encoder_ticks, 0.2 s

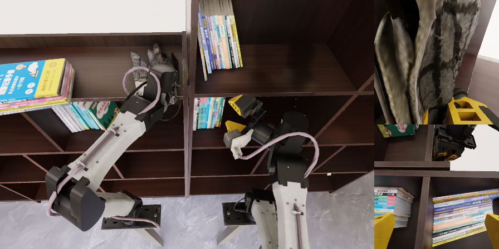R joints -9 31 40 -18 -53 -96, 219 -121 35, 71 69 -9, 8 5 100, 94. L joints -31 73 71 -25 -21 -107, 371 70 24, 90 -12 -43, 43 6 90, 10. Camera -166 19 549, 56 -1 -83, -3 -100 0
1943,2401,2504,1839,1450,950,94,1697,2880,2850,1768,1814,829,10

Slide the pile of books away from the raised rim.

1943,2401,2504,1839,1450,950,94,1688,2859,2848,1783,1805,843,39
